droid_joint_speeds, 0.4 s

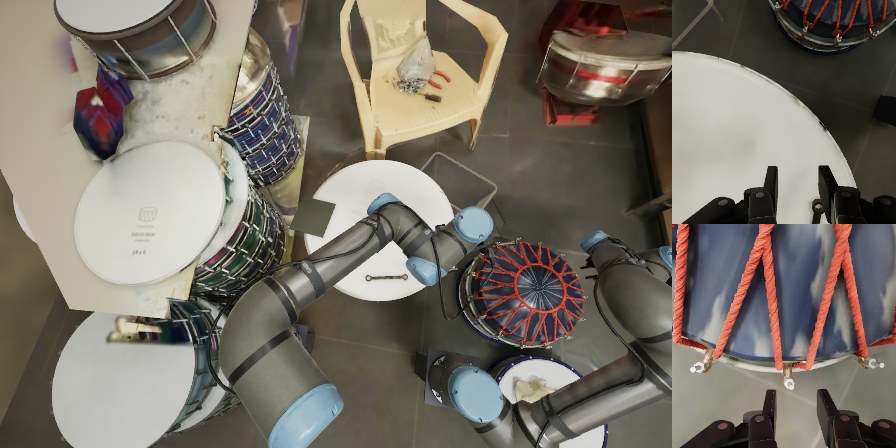R joints -130 -144 -86 -45 96 -157, 448 -796 295, 2 16 -99, 89 44 8, 34. L joints -129 -104 -99 -66 91 31, 355 -184 608, 2 -3 -100, -95 -32 -1, 34. Camera 108 15 1541, 30 13 -94, 17 -98 -8

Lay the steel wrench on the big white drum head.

[0.00, 0.00, 0.00, 0.00, 0.00, 0.00, 0.62, 0.42, 0.71, -0.30, -0.46, -0.10, 0.73, 0.61]
